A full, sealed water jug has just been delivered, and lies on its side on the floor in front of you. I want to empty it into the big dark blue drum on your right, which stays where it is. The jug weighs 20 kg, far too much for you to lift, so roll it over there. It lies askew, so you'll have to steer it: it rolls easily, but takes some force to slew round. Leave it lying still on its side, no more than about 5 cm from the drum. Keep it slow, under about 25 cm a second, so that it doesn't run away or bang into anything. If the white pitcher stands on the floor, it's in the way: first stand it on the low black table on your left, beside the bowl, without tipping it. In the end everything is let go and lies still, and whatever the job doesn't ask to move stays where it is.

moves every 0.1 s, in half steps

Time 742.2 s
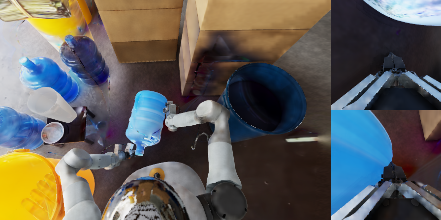C570 R508803370489574567599511505000e559668306 L461835282563573526578442476000e398692251

R487498505 L505502496499498509500
R500500500500500500500 L500500500500500500500
L500500500500500500500
R497500491
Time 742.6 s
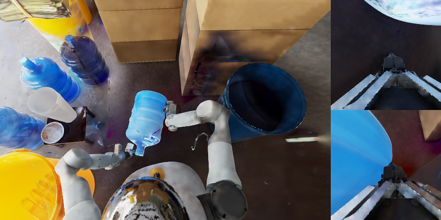C570 R508803370489573567599511505000e559668306 L461836282562574526578442477000e398691252

R497500491
R497502491
R499504492
R497504493
R496504492 L502496501499500494500
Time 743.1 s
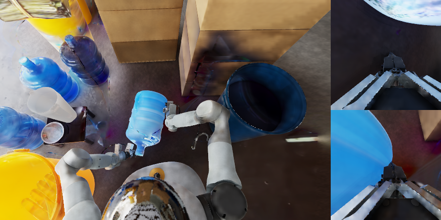C570 R508803370489573567599511504000e559668306 L461835282563574526578442477000e398692251

R493504493 L507492500499502487500
R492504494 L512494501501500484500
R489504495 L512500501502500487500
R489504495 L510504500500500490500
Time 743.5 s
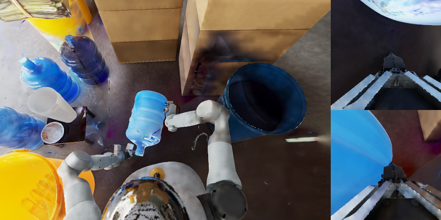C570 R508803370489573567599511504000e559668306 L464834281570567525571434476000e399695249

R486504495 L505504503
R486504495 L505506503
R485502494 L506504502
R485502494 L503502500
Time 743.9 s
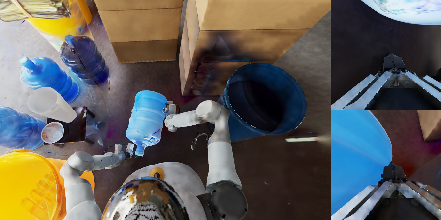C570 R508803370490573567599510504000e559668306 L465835281571566525570433476000e400697249

R486502495 L497502500500498503500
R485502497 L498502499501498506500
R485502497 L497502498500498507500
R485502497 L497502498500498507500
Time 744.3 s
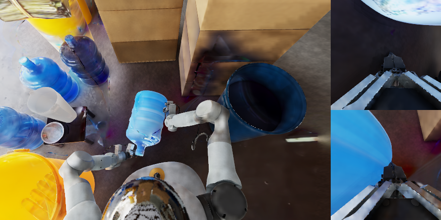C570 R508803370490573567599510504000e559668306 L465835281569567526572435476000e400696249

R485502497 L500502497500498507500
R485502497 L500502497499498509500
R485502497 L501502496499498509500
R485502497 L502502497499496509500
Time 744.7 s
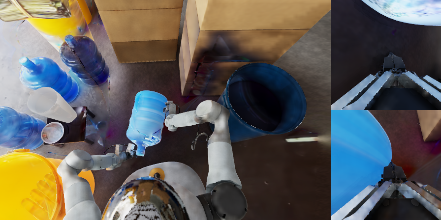C570 R508803370490573567599510504000e559668306 L464835281565571527576439477000e399694250

R484502499 L502502497499496509500
R484502499 L502502497499498509500
R483502496 L505502496498498506500
R483502496 L505502496498498506500
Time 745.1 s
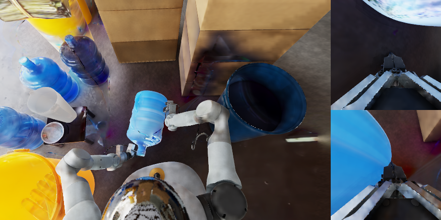C570 R508803371490573567599510504000e559668306 L464836282561574528579443479000e398692252

R483502496 L505502496500496507500
R483502496 L505502496498498506500
R483502496 L508502496
R483502496 L508502496
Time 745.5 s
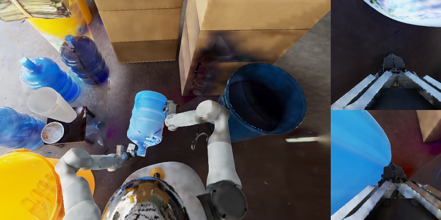C570 R508803371490573567599510504000e559668306 L463836282559575529581445480000e398691252

R483502496 L508502496
R482502495 L508502496
R482502495 L508502496
R483502496 L508502496
R483502496 L508502496
R482502495 L508502496
R482502495 L508502496
R482502495 L508502496
R483502496 L508502496
R483502496 L508502496
R482502495 L511498495499500494500
R482502495 L513492495498502489500
R482502495 L515492496500502486500
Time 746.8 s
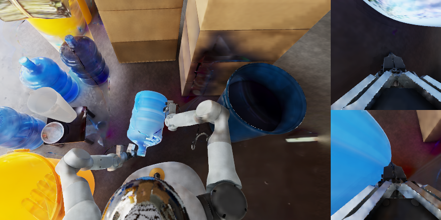C570 R508803371490573567599510504000e559668306 L464835281562573528578441480000e398692251

R482502495 L513494499500502486500
R482502495 L513500499500502486500
R482502495 L512502501502502487500
R482502495 L508506503502500494500
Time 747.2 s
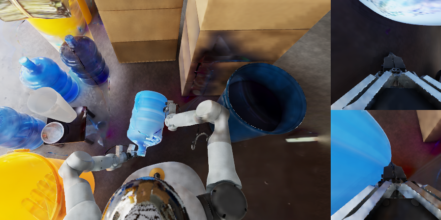C570 R508803371490573567599510504000e559668306 L467835281570566527572434478000e400696249

R482502495 L505506503
R482502495 L506502502
R482502495 L503502500
R483502496 L498502499499498502500
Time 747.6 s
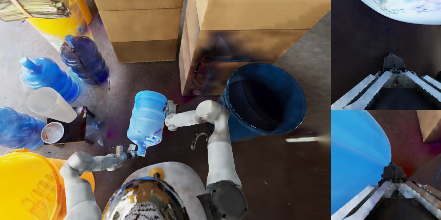C570 R508803371490573567599510504000e559668306 L468835281570566527571434478000e400697248

R483502496 L498502499499498504500
R483502496 L498502499501498506500
R483502496 L498502499500498507500
R482502497 L498502499499496509500
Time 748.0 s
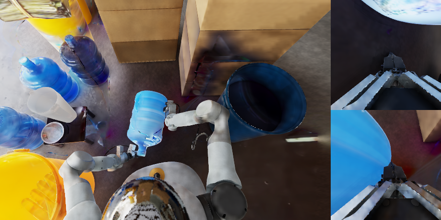C570 R508803371490573567599510504000e559668306 L468835281567568529574436479000e400696249

R482502497 L501502498499496509500
R482502497 L501502498499498509500
R482502497 L501502498499498509500
R482502497 L504502498499496509500
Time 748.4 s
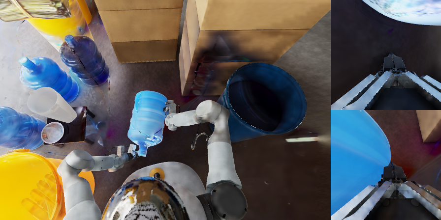C570 R509803372490573567599510504000e559668306 L467835281563572530578440480000e399694251

R483502496 L504502498499496509500
R482502495 L504502498497498508500
R482502495 L504502498498498506500
R482502495 L504502498498498506500
